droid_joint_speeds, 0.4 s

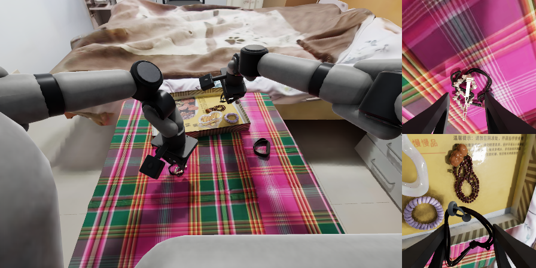R joints -60 15 -57 -71 -25 31 -62, 665 -43 79, 35 6 -94, 92 17 35, 48. L joints -61 49 -67 -106 -56 -67 -53, 400 124 37, 0 0 -100, 47 88 0, 37. Torso joints 280. Base. Camera 65 62 489, 70 -1 -71, -1 -100 0

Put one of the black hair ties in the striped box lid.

[0.04, -0.03, 0.00, 0.05, -0.03, -0.02, 0.05, 0.94, 0.05, -0.03, 0.04, 0.00, -0.12, -0.05, 0.06, 0.60, 0.000, 0.000, 0.000, 0.000]
